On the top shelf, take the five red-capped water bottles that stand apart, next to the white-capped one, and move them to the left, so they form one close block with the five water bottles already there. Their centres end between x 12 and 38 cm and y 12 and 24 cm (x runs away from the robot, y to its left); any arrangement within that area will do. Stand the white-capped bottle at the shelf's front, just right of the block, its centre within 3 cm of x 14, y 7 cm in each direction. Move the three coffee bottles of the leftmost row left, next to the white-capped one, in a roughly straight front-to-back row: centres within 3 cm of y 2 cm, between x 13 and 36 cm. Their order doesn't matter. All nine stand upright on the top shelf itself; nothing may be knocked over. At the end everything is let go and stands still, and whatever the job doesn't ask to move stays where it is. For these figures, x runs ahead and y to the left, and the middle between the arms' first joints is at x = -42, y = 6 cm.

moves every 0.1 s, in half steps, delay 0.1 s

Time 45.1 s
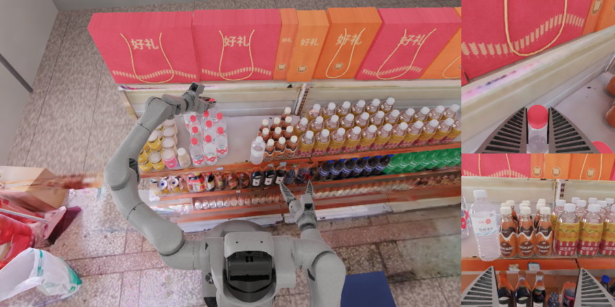C560 R575792377496534594600500504119e559752214 L478762474543565563582500443030e407702345

L466506499
L475512495
L478512498
L482510499
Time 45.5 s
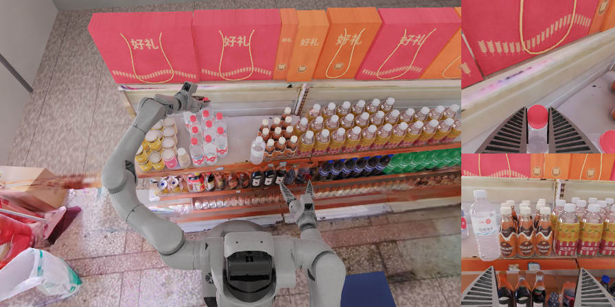C560 R575792377496534594600500504119e559752214 L471762474543565563582500443030e405703343

L490506501
L495508501
L500510500
L502512501
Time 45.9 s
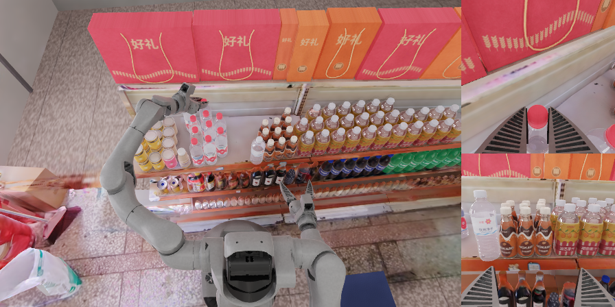C560 R575792377496534594600500504119e559752214 L469764474543565563583500444030e404703342

L503512499
L503512499
L502506501501500498516
L502506501500500500516
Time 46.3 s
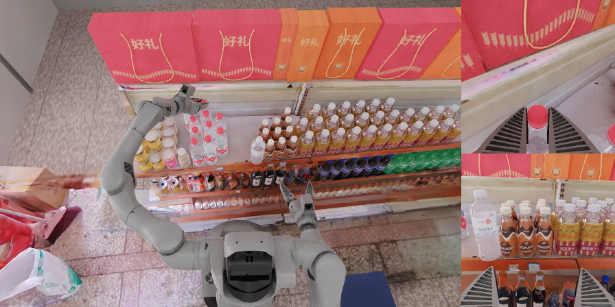C560 R575792377496534594600500504119e559752214 L469765474543564563582500443032e404704342

L501506498500500500512
L501506498
L501504498
L504504498
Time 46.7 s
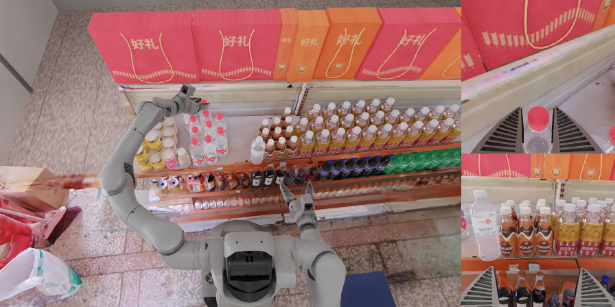C560 R575792377496534594600500504119e559752214 L469766474543564564583500444044e404705342

L502504497
L501504498
hold
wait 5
R497454512494488499460 L500468500500500500505
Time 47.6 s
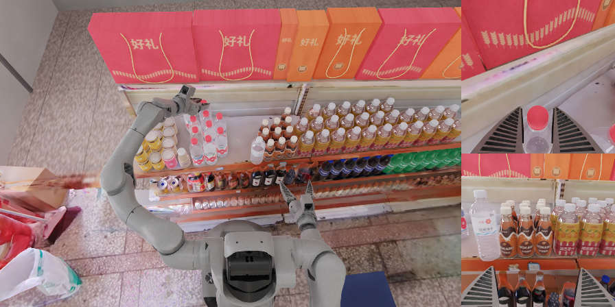C560 R575792377496534594600500504119e561753215 L469766474543564564583500444044e404704342

R492412525487478499460 L500438500500500500505
R487424522493484500460 L500450500
R469414528486474496479e805548624 L497450470500500500505
R454388538481466493487e839524709 L490442438500500500505
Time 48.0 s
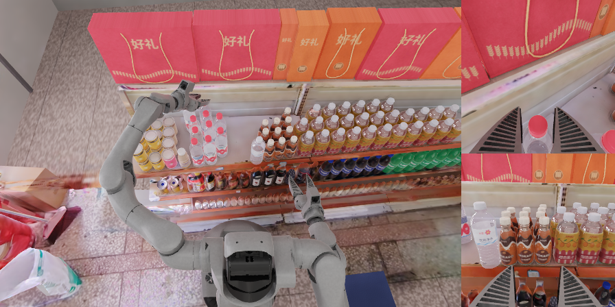C560 R577782380490539592599502510055e584760222 L470757472544564563582499443050e403701340

R447376543480462491500e826480743 L480448435
R443366545479460488500e810428759 L476470437
R437352549480458486500e778384765 L478480438
R441364537488466486500e713388722 L485490463
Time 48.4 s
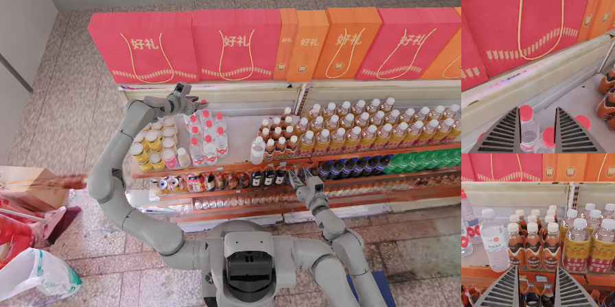C560 R575776385481545587598504519054e612761237 L468749460544563564582500443052e398700333

R443378529491472488500e649398680 L489500484
R434392533493472489500e612390668 L490494466
R436418539492474490500e574394650 L487488444
R445444542491478492500 L481490438
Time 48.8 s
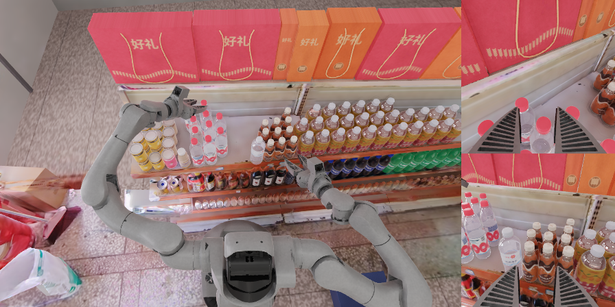C560 R566758391470552580594501534054e637746266 L467747454544563564582499443052e394699327

R466470526494486494500 L483496458
R462482529496486495500 L483496458
R447486534491484495500 L485494443
R439486541489482496500 L480494435
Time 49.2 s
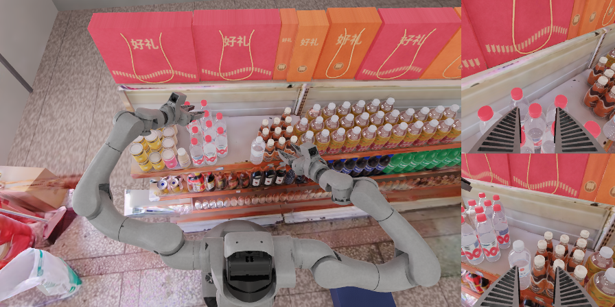C560 R557751400463557574589499545054e641732285 L465745442545563564582499443052e390699317

R455494525492486498500 L481498457
R457512521497486501500 L483498458
R472512516495492497500 L489498471
R467502532495492492500e493516603 L486498464
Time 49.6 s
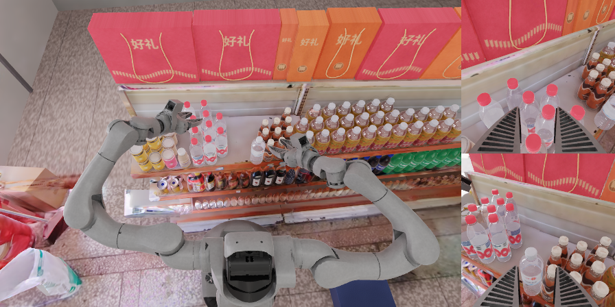C560 R549754403457561567585502553054e640726296 L463744434544563563582499443052e388698309

R454482547496488491500e491496638 L487496451
R451472552499486490500e480510653 L485494459
R445472558501486491500e469528660 L486504464
R439474560502486492500e461538661 L489532459494498503500
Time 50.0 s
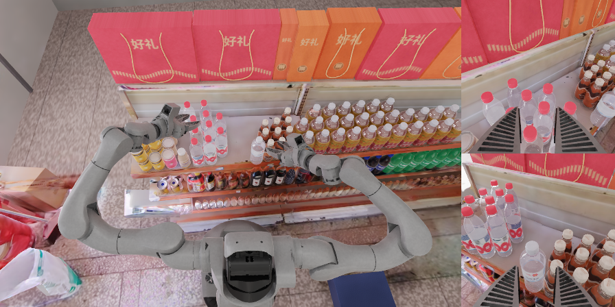C560 R548760406458564564585503553054e640731303 L462738427544561566582502443052e387699302

R425474556504484493500e455538655 L490554454489500503500
R420474550507484492500e454528642 L490554462489500503500
R422470542509484493500e456518618 L492546470490500501500
R434466533509486493500e464506588 L493530477493500500500
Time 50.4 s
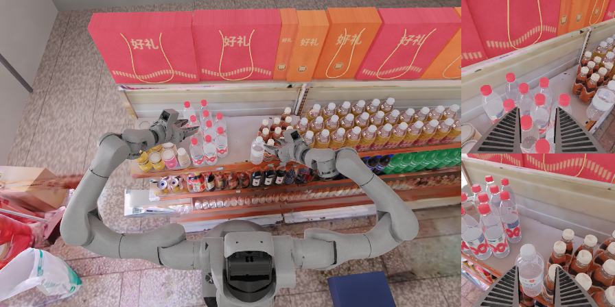C560 R544764412457566562584504554054e636738315 L461740421544562565583501444052e386704298

R462460524510492499500e479498548 L495524481495500501500
R486480515506498501500 L496516484
R494502510 L494512487e496526507
R495508509 L494514487e496530511
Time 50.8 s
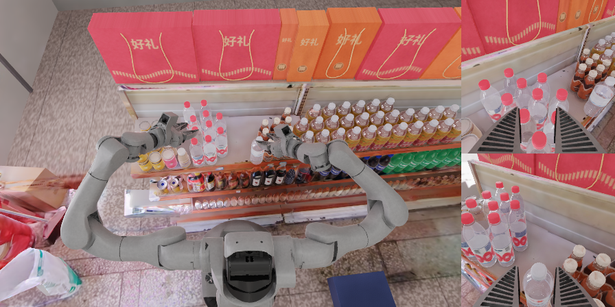C560 R537760415455564562581501559054e632739325 L460741418544563564583501444052e386706296

R498508511 L499512486
R500504512 L497510489
R500502507 L497510494
R504500505e503492499 L498506496
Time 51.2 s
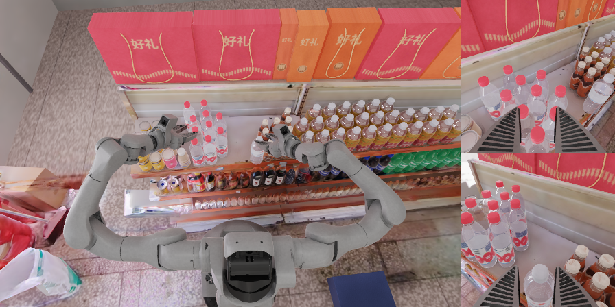C560 R536761416455564562581501559054e631740326 L460743416544563564583500444052e386710297

R504500505 L497502498
R504498505 L497502498
R502498504 L497502498
hold
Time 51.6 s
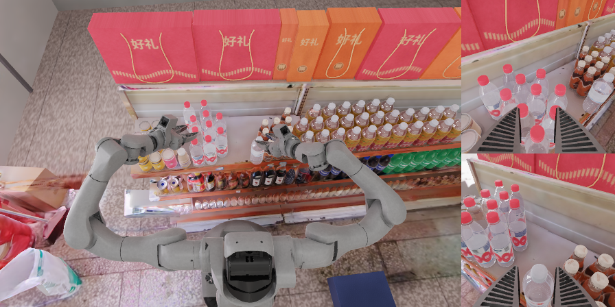C560 R536761417455564562581500558054e631740326 L460743416544564564583500444052e386710297

hold
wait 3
R493518512500500500492
R489532523500500500492
R484532516
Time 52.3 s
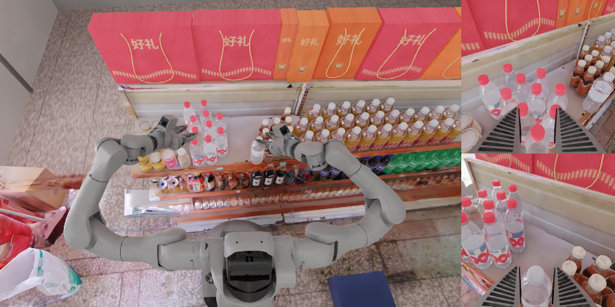C560 R536763419456564563582499558047e631741327 L459743416543564564583500444052e386710297

R488530509497500501495
R492530505497500501495
R492526505
R495520501
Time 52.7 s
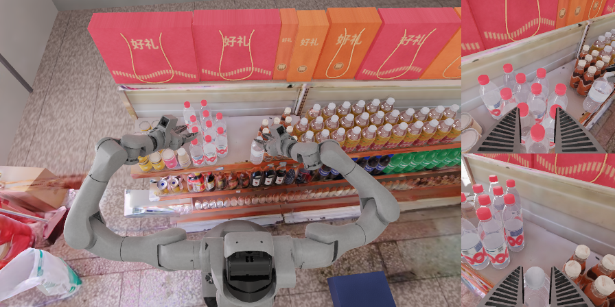C560 R534768422456564563582500558040e629745328 L459743416543564564583500444052e386710297

R496512500499498502477e505496496
R498504499500500500477e505494496
R503502499498500499488
R501502498498500499488
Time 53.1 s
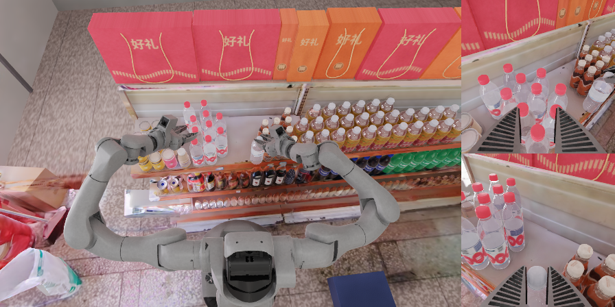C560 R534770422455564563581500558030e629745327 L459743416543564564583500444052e386710297

R499502495498500499488
R497488494
R498472496
R499474502
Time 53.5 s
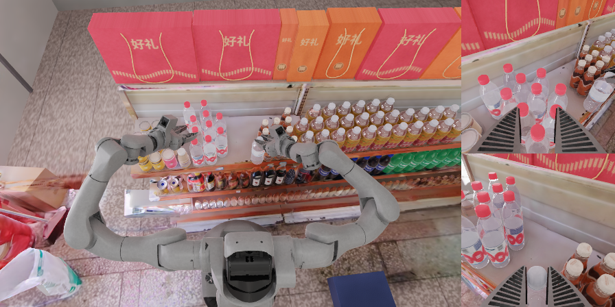C560 R534769421456565562581500558030e629744328 L459743416543564564583500444052e386710297

R500484504
R497496501
R498496499
R498496499
R498496499
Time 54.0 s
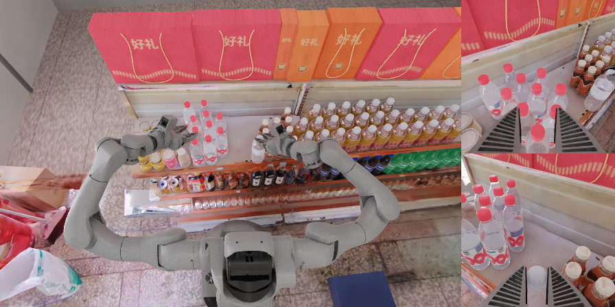C560 R534767421456565562581500558030e628743329 L459743416543564564583500444052e386710297

hold
hold
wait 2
R485498503
R469498505
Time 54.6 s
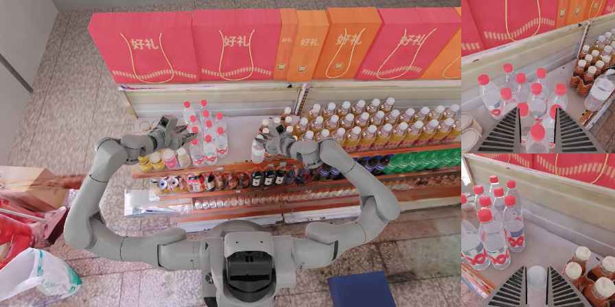C560 R534767421456565562582499558030e628743330 L459743416543564564583500444052e386710297

R444494509
R430490512e469494545
R423486513e468488546
R429476518
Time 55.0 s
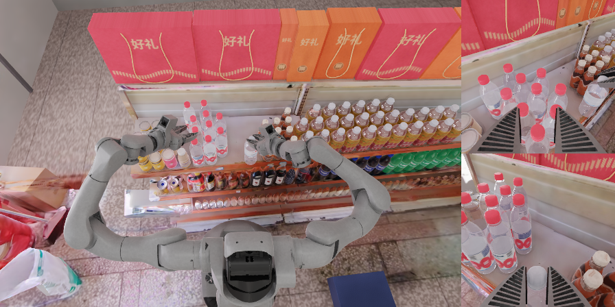C560 R522769423457566561582500558030e622744338 L459743416543564564583500444052e386710297

R453482512
R458488505e488484521
R459496506e491478520
R461482512
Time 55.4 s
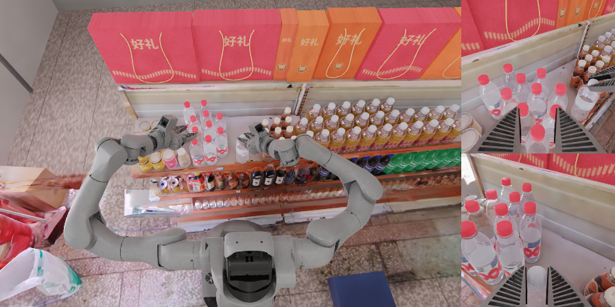C560 R512768423456566561581500558030e617742344 L459743416543564564583500444052e386710297

R472482512
R475498506
R479506504e504478505
R483506506e510472503
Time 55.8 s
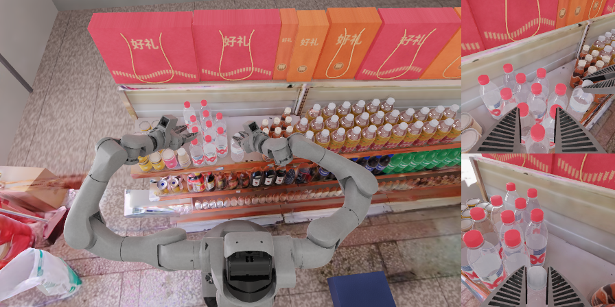C560 R507768424456566561581501558030e614741347 L459743416543564564583500444052e386710297

R493484517506500501490
R497492512
R502504508
R502510508e513484494
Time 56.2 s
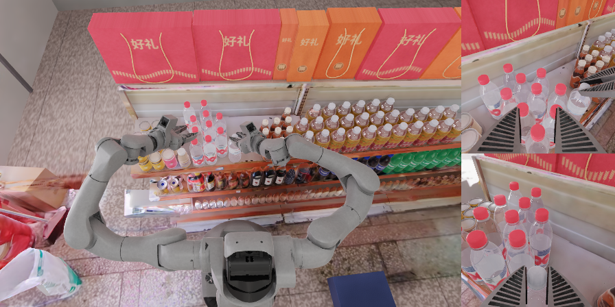C560 R506768425455565561581500559030e615737347 L459743416543564564583500444052e386710297

R501512505e516480493
R506504506
R504506505501500498516
R504506505501500498516
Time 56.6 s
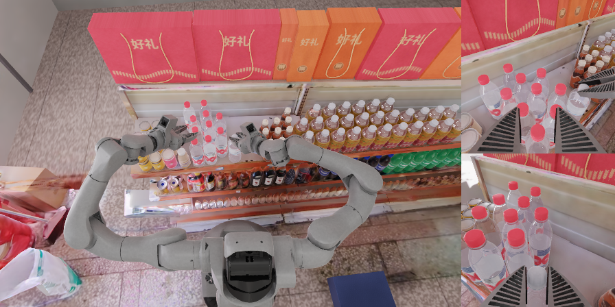C560 R505770425455565562581501559032e617735347 L459743416543564564583500444052e386710297

R502506504501500498512
R502504504
R502502504
R502502504
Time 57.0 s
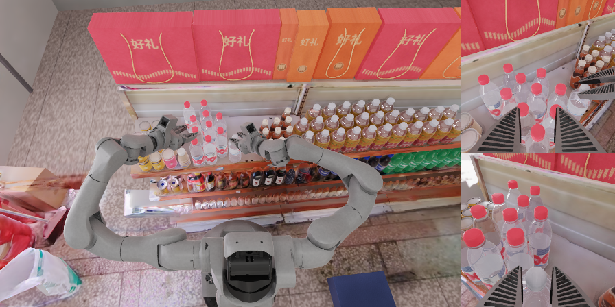C560 R506770425455565562581501558044e617735347 L459743416543564564583500444052e386710297

hold
hold
hold
hold
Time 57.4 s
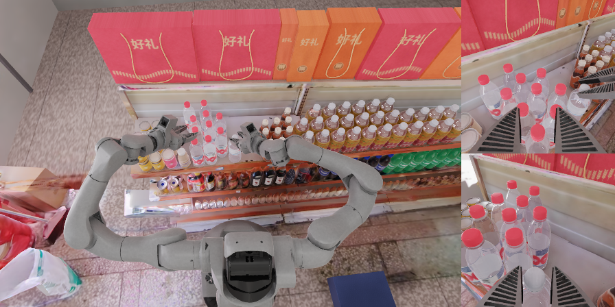C560 R506770425455565562581500558044e617735347 L459743416543564564583500444052e386710297

hold
R500470500500500500505
R500440500500500500505
R512434503500494500507
R528444507498488499506
R553474513497488498500e534462478
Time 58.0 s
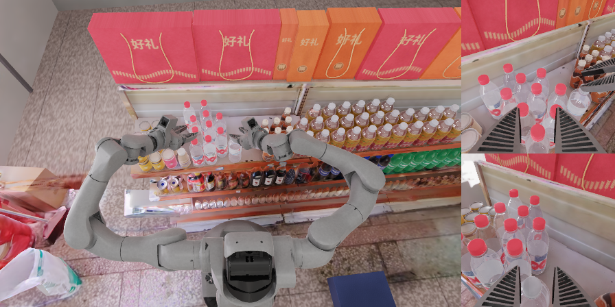C560 R507762426454565561579499561051e618730348 L459743416543564564583500444052e386710297

R567492516497490498500e538476467
R575498523499492497500
R573504522498492499500
R574516520497492498500
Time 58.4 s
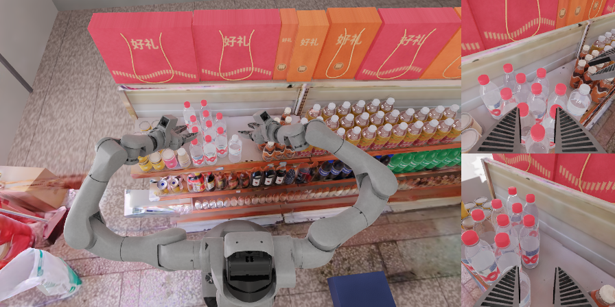C560 R520760429449567554572500569053e624726342 L459743416543564564583500444052e386710297

R570518518497494498500
R566522518497492498500
R566526518497492498500
R559524514497494498500
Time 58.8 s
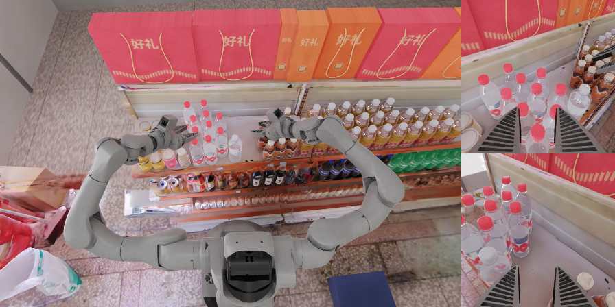C560 R532764433447569550568500573053e628727338 L459743416543564564583500444052e386710297

R537514508
R528516507498496499500
R527518509
R525514508499496502500
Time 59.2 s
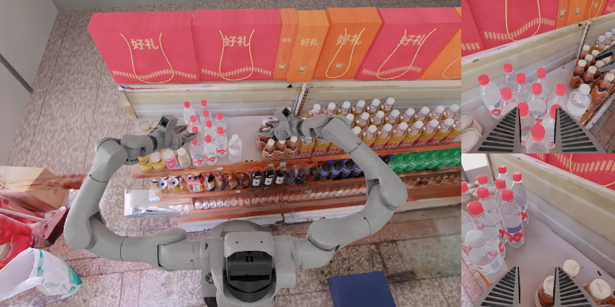C560 R540768435446570547565499576053e630727335 L459743416543564564583500444052e386710297

R519512507
R517510507500498500500
R513508505
R510506503
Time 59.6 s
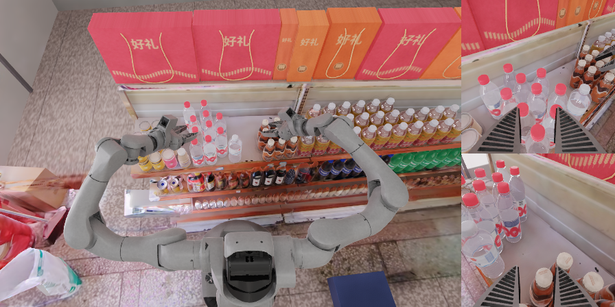C560 R544771436445571545564500577053e631728333 L459743416543564564583500444052e386710297

R509504505500498500500
R509506505
R509502505
R504500505502498501500
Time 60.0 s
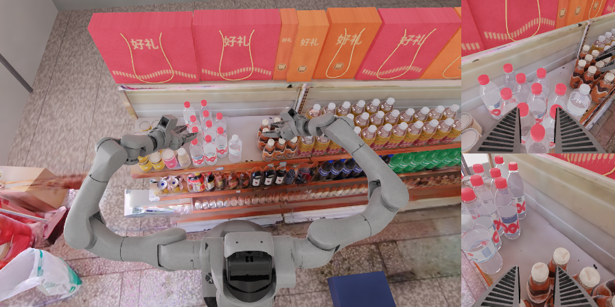C560 R547772436445571544563500578053e631728333 L459743416543564564583500444052e386710297

R504500505
hold
hold
hold
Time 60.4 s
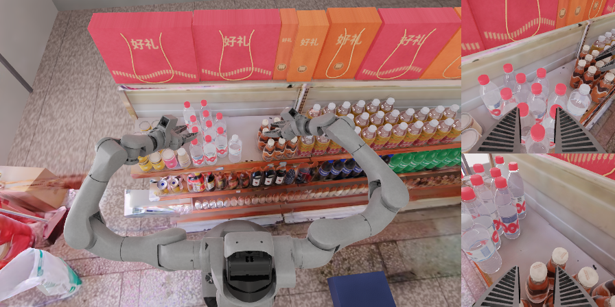C560 R547773437445571544562500578053e631728333 L459743416543564564583500444052e386710297

R489516510500500500493
R483532518500500500493
R481530517
R486526512500500500495
R489524510500500500495
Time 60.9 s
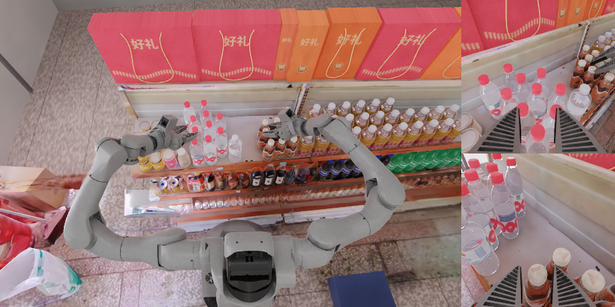C560 R545778439445571544562500578043e629730334 L459743416543564564583500444052e386710297

R491522507
R495514504
R498508503502500501477
R498502503502500501477
